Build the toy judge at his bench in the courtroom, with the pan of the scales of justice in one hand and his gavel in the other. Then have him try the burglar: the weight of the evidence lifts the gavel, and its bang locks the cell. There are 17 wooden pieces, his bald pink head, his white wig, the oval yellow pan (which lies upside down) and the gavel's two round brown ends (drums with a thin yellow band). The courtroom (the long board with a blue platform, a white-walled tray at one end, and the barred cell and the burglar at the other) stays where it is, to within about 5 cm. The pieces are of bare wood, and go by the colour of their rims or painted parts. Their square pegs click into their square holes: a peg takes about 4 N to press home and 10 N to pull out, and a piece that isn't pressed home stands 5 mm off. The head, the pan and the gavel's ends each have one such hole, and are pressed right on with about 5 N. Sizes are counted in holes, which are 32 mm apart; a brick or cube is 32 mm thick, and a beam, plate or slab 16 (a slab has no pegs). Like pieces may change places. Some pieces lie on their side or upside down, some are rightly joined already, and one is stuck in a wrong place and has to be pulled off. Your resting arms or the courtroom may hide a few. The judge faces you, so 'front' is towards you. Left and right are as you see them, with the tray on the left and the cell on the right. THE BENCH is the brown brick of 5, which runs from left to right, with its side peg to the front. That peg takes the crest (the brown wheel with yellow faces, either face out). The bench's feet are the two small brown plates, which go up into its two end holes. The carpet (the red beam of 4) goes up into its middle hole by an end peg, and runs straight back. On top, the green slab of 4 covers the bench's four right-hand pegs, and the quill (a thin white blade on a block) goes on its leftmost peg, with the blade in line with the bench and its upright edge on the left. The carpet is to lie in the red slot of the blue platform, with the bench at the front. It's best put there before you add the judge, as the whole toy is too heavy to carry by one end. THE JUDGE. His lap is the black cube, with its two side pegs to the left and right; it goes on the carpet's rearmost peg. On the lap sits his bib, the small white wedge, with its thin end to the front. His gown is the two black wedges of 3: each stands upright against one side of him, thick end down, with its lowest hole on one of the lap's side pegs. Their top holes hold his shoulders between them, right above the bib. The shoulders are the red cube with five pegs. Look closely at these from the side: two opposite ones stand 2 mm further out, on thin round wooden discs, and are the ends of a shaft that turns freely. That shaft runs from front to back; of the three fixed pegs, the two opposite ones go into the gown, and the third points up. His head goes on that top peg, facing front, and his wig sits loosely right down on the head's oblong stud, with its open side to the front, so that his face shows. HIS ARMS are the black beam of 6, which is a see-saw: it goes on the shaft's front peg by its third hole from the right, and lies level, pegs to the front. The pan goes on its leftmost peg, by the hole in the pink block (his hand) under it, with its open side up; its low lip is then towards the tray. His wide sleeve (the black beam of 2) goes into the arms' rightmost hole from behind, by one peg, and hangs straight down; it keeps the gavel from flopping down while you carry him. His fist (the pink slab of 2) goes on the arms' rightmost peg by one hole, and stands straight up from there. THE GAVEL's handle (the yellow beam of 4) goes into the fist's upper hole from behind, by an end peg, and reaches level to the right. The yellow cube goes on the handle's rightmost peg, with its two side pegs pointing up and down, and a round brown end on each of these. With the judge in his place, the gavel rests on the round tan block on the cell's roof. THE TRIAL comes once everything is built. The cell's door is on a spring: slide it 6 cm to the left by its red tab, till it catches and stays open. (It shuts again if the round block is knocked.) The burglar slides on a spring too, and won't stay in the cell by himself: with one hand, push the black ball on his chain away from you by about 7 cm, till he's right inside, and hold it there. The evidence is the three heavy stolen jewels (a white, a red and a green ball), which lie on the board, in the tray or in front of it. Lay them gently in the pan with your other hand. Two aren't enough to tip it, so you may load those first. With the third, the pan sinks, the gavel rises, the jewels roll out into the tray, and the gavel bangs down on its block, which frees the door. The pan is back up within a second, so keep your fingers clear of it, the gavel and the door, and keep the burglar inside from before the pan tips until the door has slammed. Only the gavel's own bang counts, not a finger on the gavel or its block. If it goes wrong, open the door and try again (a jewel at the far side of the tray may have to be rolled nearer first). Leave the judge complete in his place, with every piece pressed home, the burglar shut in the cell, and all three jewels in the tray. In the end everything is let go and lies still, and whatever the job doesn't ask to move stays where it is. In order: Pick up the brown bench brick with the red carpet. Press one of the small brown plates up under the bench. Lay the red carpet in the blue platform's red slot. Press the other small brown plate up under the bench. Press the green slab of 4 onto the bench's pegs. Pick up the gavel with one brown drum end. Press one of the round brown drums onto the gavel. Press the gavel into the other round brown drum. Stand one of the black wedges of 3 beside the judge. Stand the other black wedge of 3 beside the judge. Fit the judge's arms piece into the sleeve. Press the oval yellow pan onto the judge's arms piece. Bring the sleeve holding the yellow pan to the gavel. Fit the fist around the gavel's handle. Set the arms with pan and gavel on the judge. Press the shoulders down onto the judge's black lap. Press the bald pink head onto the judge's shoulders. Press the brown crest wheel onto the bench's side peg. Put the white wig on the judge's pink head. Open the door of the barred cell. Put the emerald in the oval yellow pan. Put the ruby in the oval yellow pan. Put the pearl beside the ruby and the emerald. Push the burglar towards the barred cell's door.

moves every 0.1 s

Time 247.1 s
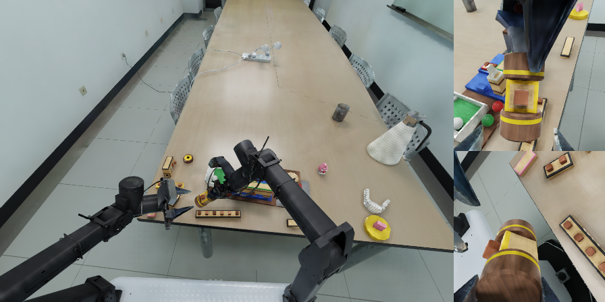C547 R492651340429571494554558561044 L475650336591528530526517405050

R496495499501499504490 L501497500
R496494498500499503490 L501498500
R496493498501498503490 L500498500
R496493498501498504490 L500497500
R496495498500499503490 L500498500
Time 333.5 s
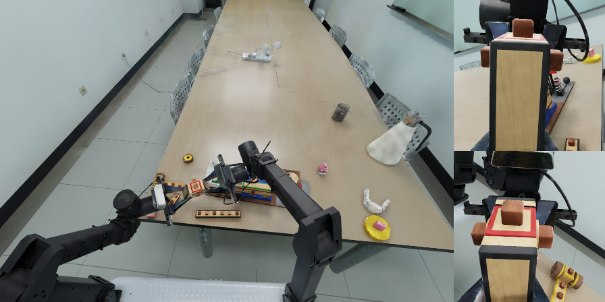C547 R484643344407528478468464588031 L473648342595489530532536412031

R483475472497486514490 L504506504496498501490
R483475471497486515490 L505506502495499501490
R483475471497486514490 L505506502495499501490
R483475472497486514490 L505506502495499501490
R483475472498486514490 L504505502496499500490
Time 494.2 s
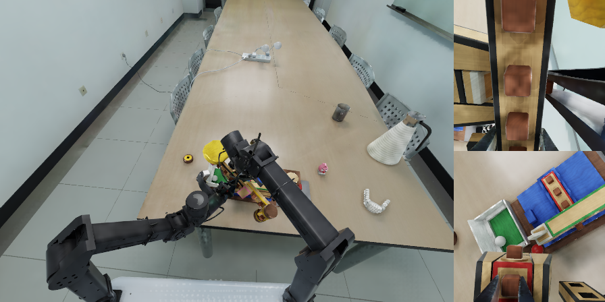C547 R518642363505583556567539437013 L512648353565508576533408481031

R475510479490491508490 L501501502
R475510480490491507490 L501502502
R476509480491490507490 L501504502
R476510480490490507490 L500503502
R476510481490491508490 L499503503
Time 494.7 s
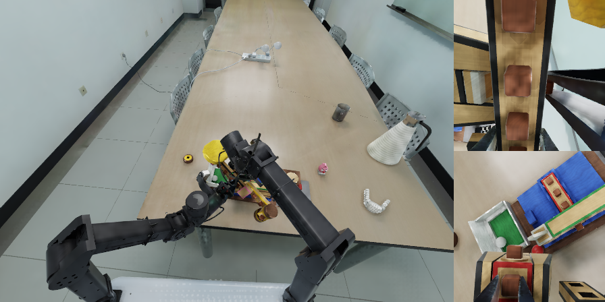C547 R518642363505582556567539437013 L512647353565507576533408481031

R476511480490491508490 L500503503
R476511480490490508490 L500503502
R476511480490490507490 L500503502
R476511480490490507490 L500503502
R476511480490490507490 L500503502
R476511480490490507490 L500503502
R476511480490490507490 L500503502
R476511480490490507490 L500503502
R476511480490490507490 L500503502
R476511480490490507490 L500504502
R483507486493493505490 L500502502
R490504492496496503490 L500501501
R490505492496496503490
R494503495498497501490 L500501501
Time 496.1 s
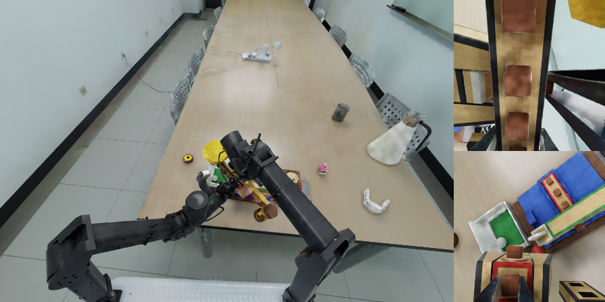C547 R518642363505582557567539437013 L512647353565507576533408481031

R499501499500499500490 L500500501
R499501499
R498502498
R498503498 L500502500
R500503501 L500502500
R502503503 L500502500
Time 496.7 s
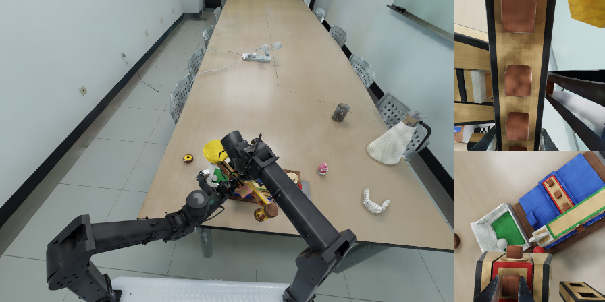C547 R518641363505582557566540437013 L512647354565507576533408481031

R503503505 L500502500
R503503506
R501503504
R500506503497498499490
R500507503495497498490
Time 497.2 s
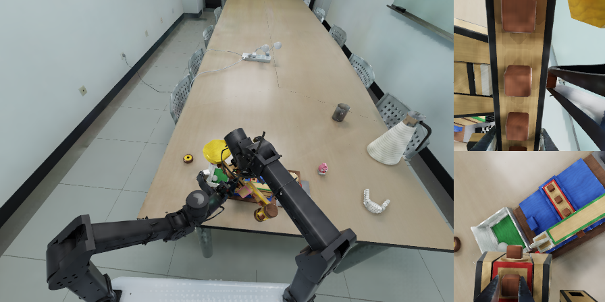C547 R520641365505582557567540437013 L512647354565508576533408481031

R499507499495498498490
R497507495496498498490
R497505495497498499490
R498504497
R500504499
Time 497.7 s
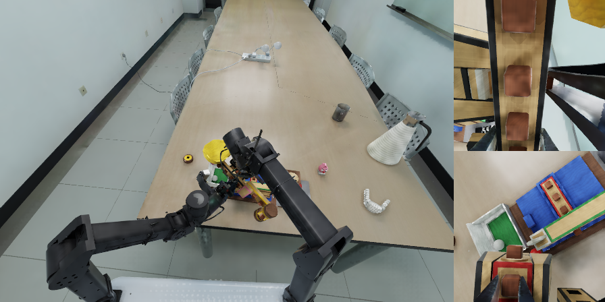C547 R520641365505583555568537437013 L512647354565508576533408481031

R500504499
R500505499
R500505499
R500505499
R500505499
R500505499
R499504499
R499503499
R500502499
R500501500
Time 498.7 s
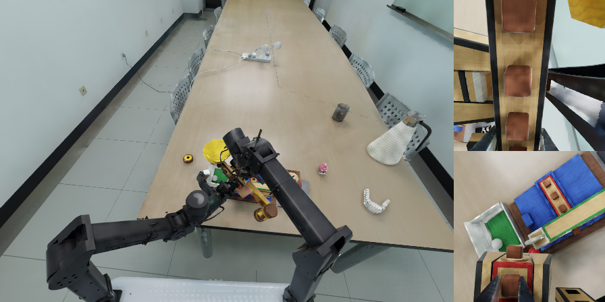C547 R520642364505584554569536437013 L512647354565508576533408481031

hold
R499501499
R498501498499501501490
R498501497
R497501497
R496500497
R497500497
R498500497
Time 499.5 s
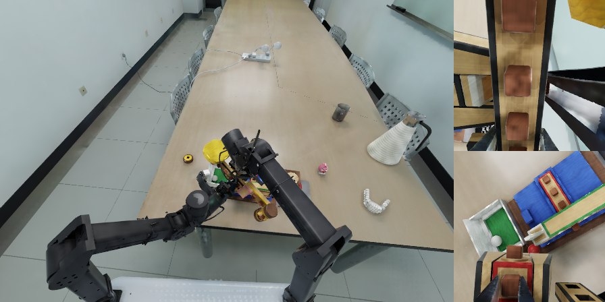C547 R519643363505584553568536436013 L512647354565508576533408481031

R499501498
R498501499
R497500500
R497496500
R497494500
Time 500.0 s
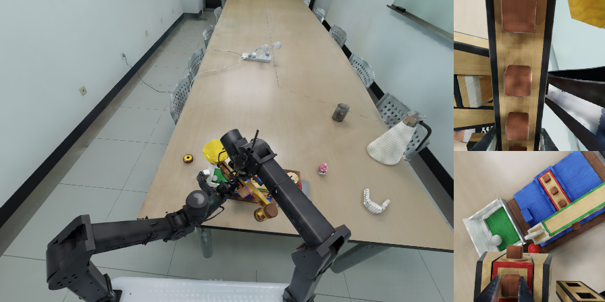C547 R518642363505584553568536436013 L512647354565508576533408481031

R499497497
R502500495
R501503495
R498504497
R495503500
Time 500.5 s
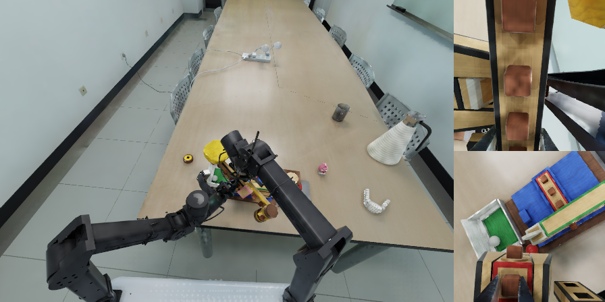C547 R519643362506584553568535436013 L512648353565508575533408481031

R492500502
R493496501
R496494499
R499496496
R500499494
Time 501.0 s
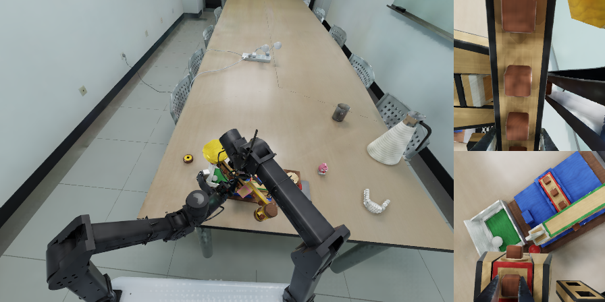C547 R518642363507584554568536436013 L512647354565508576533408481031

R499501495
R497500497
R490502493498497503490
R485503490497496505490 L500501501
R484503489496495505490
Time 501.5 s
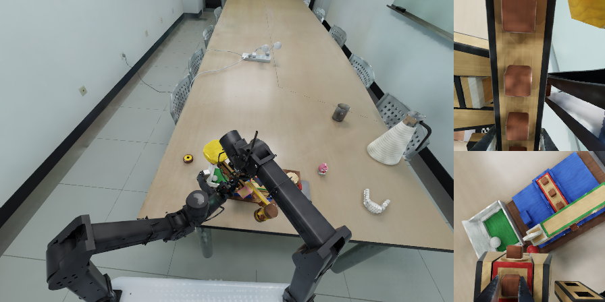C547 R518642363507584554568535436013 L512647353565508576533408481031

R482503486495494507490
R479504484494493507490
R477504483493493508490
R474505481492492509490 L500501502
R473505480492491509490 L500501502
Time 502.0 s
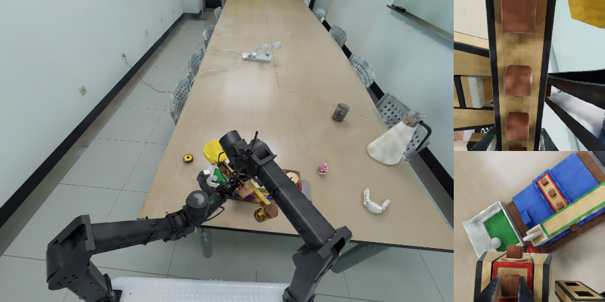C547 R519642362508583555568536436013 L512647353565508576533408481031

R474505481492491509490 L500502502
R474505482492491509490 L500503501
R474506482492491509490 L499503502
R475506481492492509490 L499502503
R475506481492492509490 L500502503
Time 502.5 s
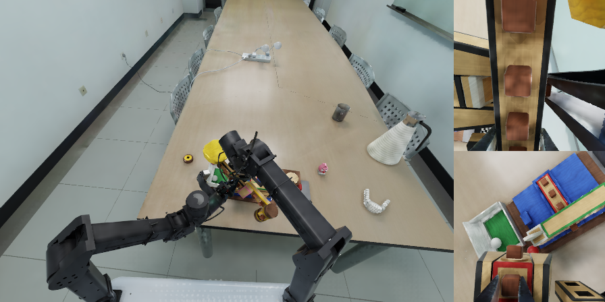C547 R518642362508583555568536436013 L512647353565507576533408481031

R474506481492491509490 L500502502
R474506481492491509490 L500502502
R474506481492491509490 L500502502
R474506481492491509490 L500502502
R475506481492491509490 L500503502
R474506481492491509490 L500502502
R474506481492491509490 L500502502
R474506481492491509490 L500503502
R475506481491491509490 L500502502
R482504487494494506490 L500501501
R489503492497496504490
R490503492497496504490
R494501496498498502490 L500501501
R498500499500499500490 L500500500
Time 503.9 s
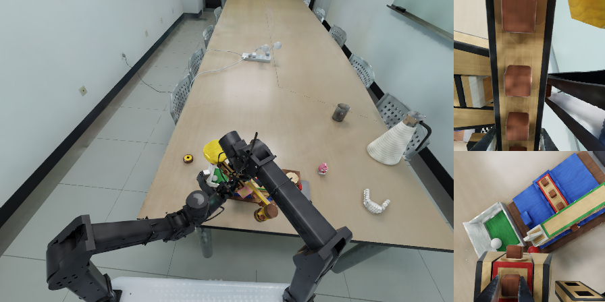C547 R518642362508583555568536436013 L512647353565508576533408481031

R499500499
R498500499
R498499498
R500499501
R502500503
R504499505
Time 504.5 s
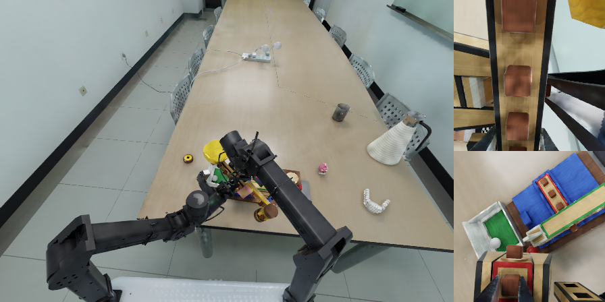C547 R519642363508583555568536436013 L512647353565508576533408481031

R504499507
R502499505
R500499505500499501490
R501498505499498502490
R499499502
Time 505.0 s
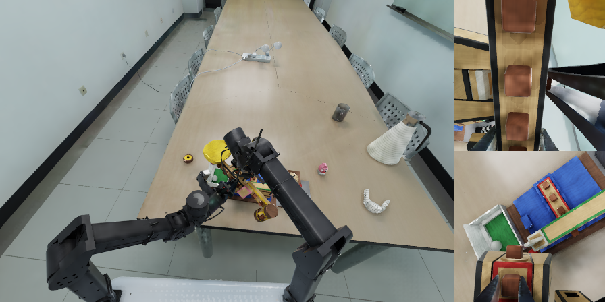C547 R521642365506584554568536436013 L512647353565508576533408481031

R496499498
R496500497
R498500498
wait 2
R498500498
R496500497500501501490
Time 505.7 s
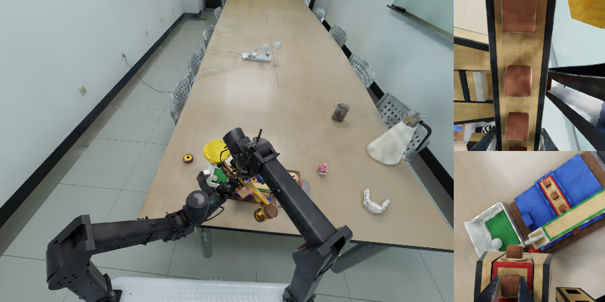C547 R519642364505584554569536437013 L512647353565508576533408481031

R496500496
R498500496
R500499497
R500498497
R499498498
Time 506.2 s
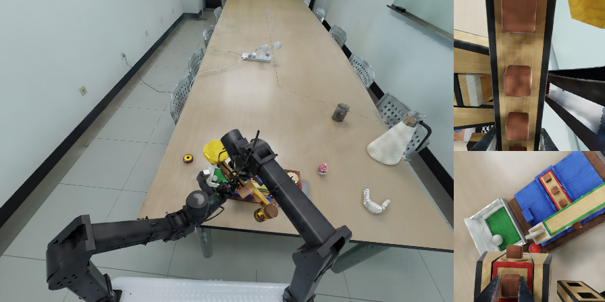C547 R518643363505584554568536436013 L512647353565508576533408481031

R498498499
R499497498
R499495497
R500498496
R500502494
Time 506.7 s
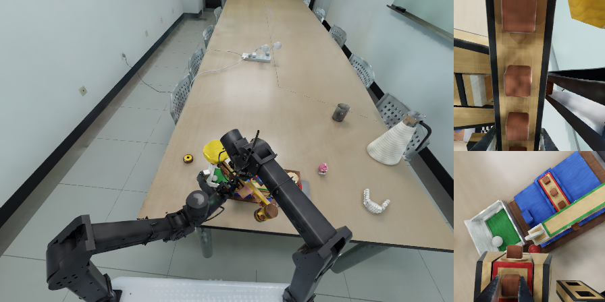C547 R519642362506584554568536436013 L512647353565508576533408481031

R497504496
R494504500
R493501502
R493498503
R497496500
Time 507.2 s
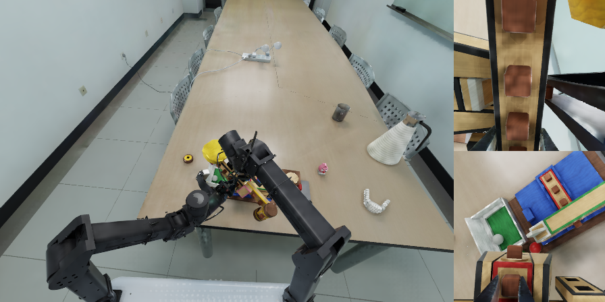C547 R517642362506584554568536436013 L512648354564508576534408481031

R500495497
R502499496
R503502495
R500504497
R496504501
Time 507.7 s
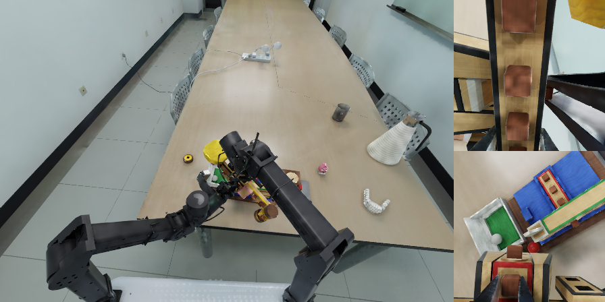C547 R518642361506584554568537436013 L512648353565508576534408481031

R497501501
R498498500
R492500495498498502490 L500499501
R487502492496497503490
R486504491496496504490
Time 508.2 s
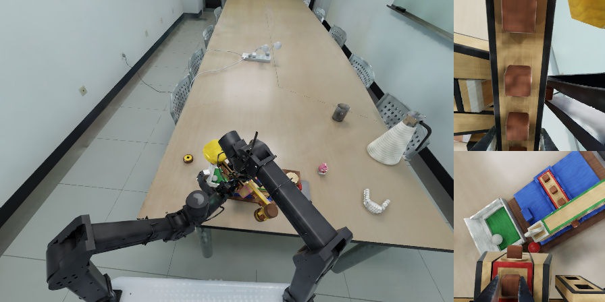C547 R517642361506584554568536436013 L512647353565507576533408481031

R484505489495495505490 L501501501
R481505487494494506490
R479505486494493507490
R478506485493493508490
R478506485493493508490 L501500501
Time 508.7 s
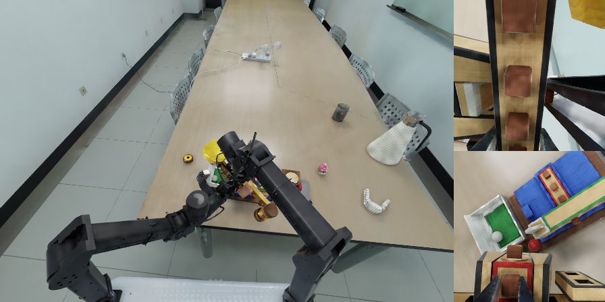C547 R517642361506584554568536436013 L512647354564508576533408481031

R479506486493493507490 L502501501
R480505486494493507490 L502503500499501500490
R480506486494494507490 L501502501
R480506486494494507490 L500501502500500500490
R480505486493493507490 L500501501
R479505486493493507490 L501501500
R479505485493493507490
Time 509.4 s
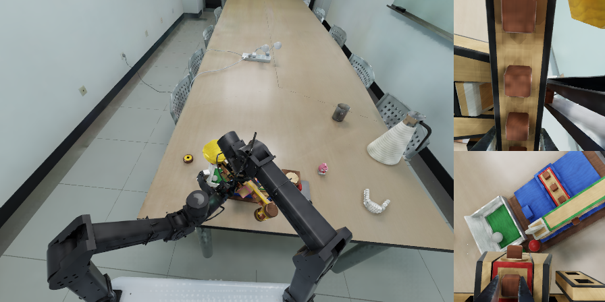C547 R517642361506584554568536436013 L512647354565507576533408481031

R479506486493493507490 L501502501
R479506486493493507490
R479506486493493507490
R479506486493493507490
R479506486493493507490
R479506486493493507490
R479506486493493507490
R485504490495495505490 L500501501
R492502494498497503490 L500501501
R495501497499498501490 L500500501
R499500499500500500490
hold
R498500499
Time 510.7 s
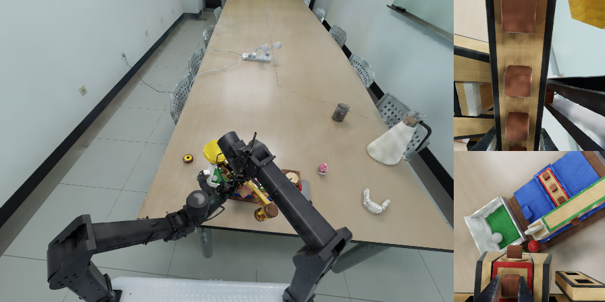C547 R517642361506584554568536436013 L512647354565508576533408481031

R490502493497496503490 L500500501
R483504487495493506490 L501500501
R476506482493491508490 L501500502
R471508478491489509490 L501500502500500499490
R469509476489488510490 L501501502
R470508477490488509490 L501503501500501500490
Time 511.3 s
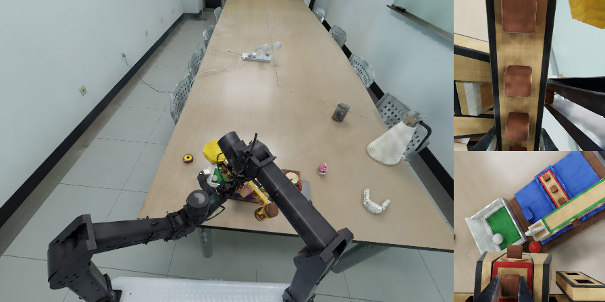C547 R517641361506583555568537436013 L513647354565507576533408481031

R471507478491488508490 L501505501499501501490
R471508479490490509490 L499503502499500501490
R472508479490491509490 L498503504500498501490
R470508477490490510490 L499502503500499500490
R469509476489488510490 L501500501500501500490
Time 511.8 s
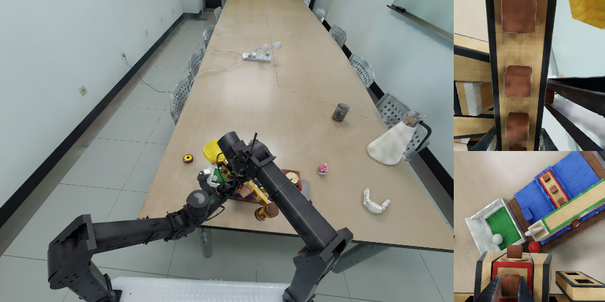C547 R517641361507583555568537436013 L513647354565507576533407481031

R470508478490488509490 L501503501
R471508478491489509490 L501505501499501501490
R471508479490490509490 L499504502499500501490
R472508479490491510490 L498503504499498501490
R471508478490490510490 L499503503500499501490
R470508478490489510490 L500503502
R470508478490489510490 L500503502
R470508478490489510490 L500503502
R470509478490489510490 L500503502
R470508478490489510490 L500503502
R470508478490489510490 L500502502
R471508478490489510490 L500502502
R470508478490489510490 L500503502
R470508478490489510490 L500502502
R479506484493492507490 L500501501
R488503491496496504490
R494501495498498502490 L500500501
R499500499500499500490
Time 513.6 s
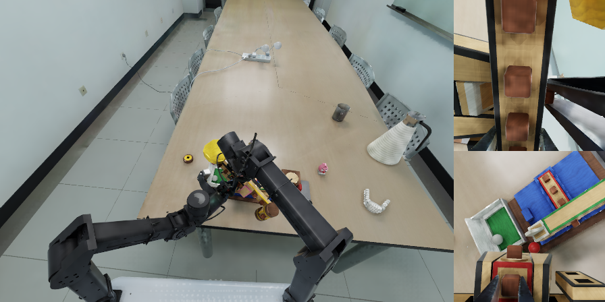C547 R517641361507583555568537436013 L513647354565507576533408481031

R498500499
R497501498
R497501498 L500501500500500500521
R497501498 L500501500500500500521
R497501498 L500500500500500500518
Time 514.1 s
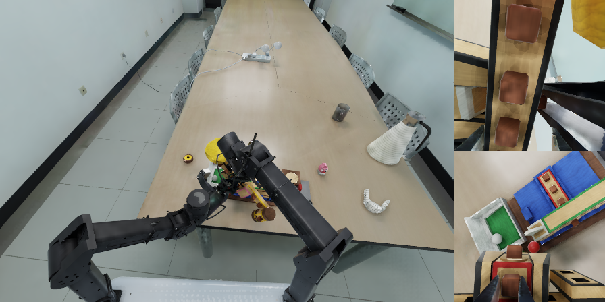C547 R517642361507583555568536436013 L513646354564506576532407481049

R498499499 L500505499
R498499499 L500506499
R498499499 L500506499
R498499499 L500506499
R498499499 L500506499
R498499499 L500506499
R498499499 L492505490
L485504481
L478502474499500502508
